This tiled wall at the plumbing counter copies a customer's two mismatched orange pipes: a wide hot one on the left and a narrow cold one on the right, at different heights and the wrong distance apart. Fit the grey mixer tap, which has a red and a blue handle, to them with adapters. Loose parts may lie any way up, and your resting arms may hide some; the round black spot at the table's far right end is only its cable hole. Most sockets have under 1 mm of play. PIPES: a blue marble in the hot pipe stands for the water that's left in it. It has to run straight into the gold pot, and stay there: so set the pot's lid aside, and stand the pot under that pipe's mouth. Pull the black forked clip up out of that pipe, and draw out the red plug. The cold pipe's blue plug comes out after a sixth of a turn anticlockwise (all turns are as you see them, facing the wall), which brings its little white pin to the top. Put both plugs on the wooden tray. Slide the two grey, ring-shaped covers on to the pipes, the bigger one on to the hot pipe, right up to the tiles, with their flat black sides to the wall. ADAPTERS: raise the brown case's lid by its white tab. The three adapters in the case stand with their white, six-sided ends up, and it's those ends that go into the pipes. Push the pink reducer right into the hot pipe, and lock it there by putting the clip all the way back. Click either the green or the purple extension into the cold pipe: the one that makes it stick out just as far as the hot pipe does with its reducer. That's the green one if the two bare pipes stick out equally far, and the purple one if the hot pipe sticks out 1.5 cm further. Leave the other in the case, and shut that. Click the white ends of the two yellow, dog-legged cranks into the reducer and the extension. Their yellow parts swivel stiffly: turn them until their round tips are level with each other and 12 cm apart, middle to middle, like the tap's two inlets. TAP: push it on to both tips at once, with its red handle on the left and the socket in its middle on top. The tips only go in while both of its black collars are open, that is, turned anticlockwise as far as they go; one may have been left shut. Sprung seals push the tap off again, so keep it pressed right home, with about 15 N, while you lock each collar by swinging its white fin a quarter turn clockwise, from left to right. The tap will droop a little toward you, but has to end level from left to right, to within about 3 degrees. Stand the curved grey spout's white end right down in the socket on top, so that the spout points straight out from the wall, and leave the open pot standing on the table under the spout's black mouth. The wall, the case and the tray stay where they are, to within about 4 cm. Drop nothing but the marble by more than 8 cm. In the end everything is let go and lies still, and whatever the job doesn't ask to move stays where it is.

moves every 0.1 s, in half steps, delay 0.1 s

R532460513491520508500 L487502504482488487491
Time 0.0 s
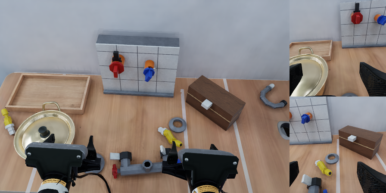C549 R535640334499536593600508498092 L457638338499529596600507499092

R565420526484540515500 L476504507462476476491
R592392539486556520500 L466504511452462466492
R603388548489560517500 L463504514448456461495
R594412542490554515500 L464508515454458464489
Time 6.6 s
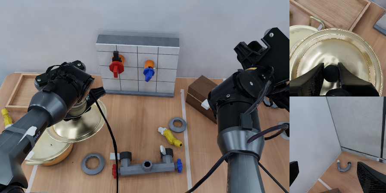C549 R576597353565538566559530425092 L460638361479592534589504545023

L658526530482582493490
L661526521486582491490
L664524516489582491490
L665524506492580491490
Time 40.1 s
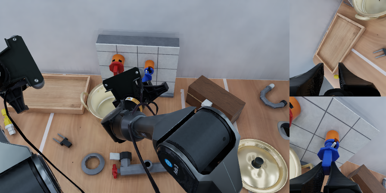C549 R507635384529539587584446496010 L425616365496578563547557433025

R506502492
R503502494
hold
hold
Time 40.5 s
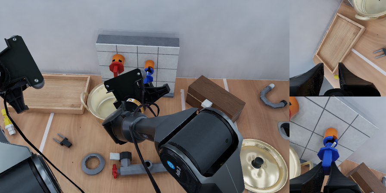C549 R507635382529539587585447495010 L425616365496578563547557433025

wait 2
R463496488501470504490
R425494475503440506490
R392504455497416508490
R375514438490406507490
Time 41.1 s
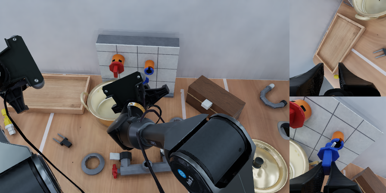C549 R500634380507539592585450515010 L425616365496578563547557433025

R356514462483422522490
R343508491474440539490
R340502522463462551490
R341504541453474555490
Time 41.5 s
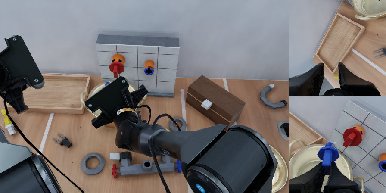C549 R476636377465545582581470551010 L425616365496578563547557433025

R345518548449478539490
R351528551450478524490
R355542549462472501490
R360550548470470490490
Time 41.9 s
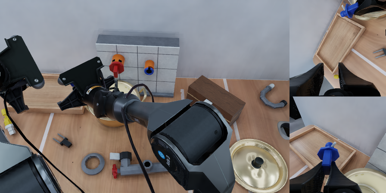C549 R449639387446556563576501565010 L425616365496578563547557433025

R369570547478468477490
R378584547479472470490
R409600533483478472490
R440608522486484474490
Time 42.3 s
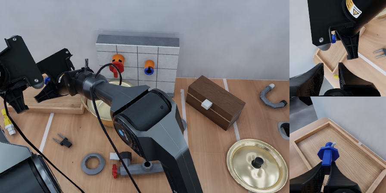C549 R428651396445569547565500576010 L425616365496578563547557433025

R472592511492492483490
R489570508496496490490
R497538506
R496512507
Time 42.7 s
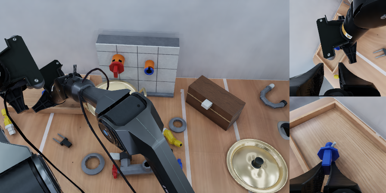C549 R425665396449576541563500578010 L425616365496578563547557433025

R496498507
R496498507
R496498507
R496498507
R497500506
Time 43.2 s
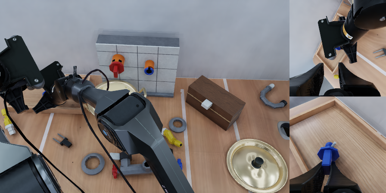C549 R424665396449575542562499578010 L425616365496578563547557433025

R499500504
hold
hold
hold
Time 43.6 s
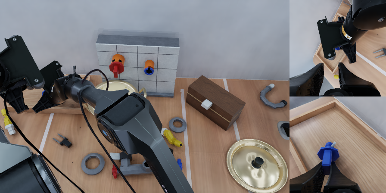C549 R424665397448575542562499578010 L425616365496578563547557433025

hold
R501502501500500500514
R501502501500500500514
R501500501500500500511
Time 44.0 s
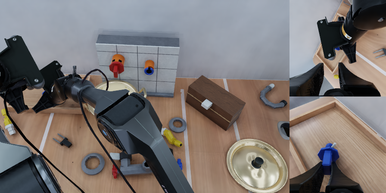C549 R424665397448575542562498579022 L425616365496578563547557433025

hold
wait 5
R507468493
R516436487
R554412475499504496500
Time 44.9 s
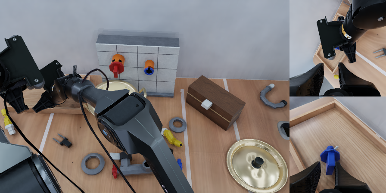C549 R424662396448574542562499579023 L425616365496578563547557433025

R589402463499506490500
R619412453497508486500
R633424448497510483500
R642440445496514484500
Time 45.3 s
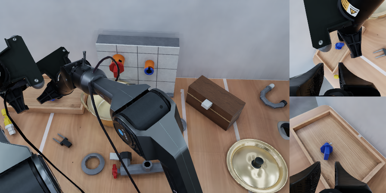C549 R440645391453576545565495576023 L425616365496578563547557433025

R646450443493518484500
R653464451492524486500
R660474455490530487500
R663482461489536489500 L535508513500484486500
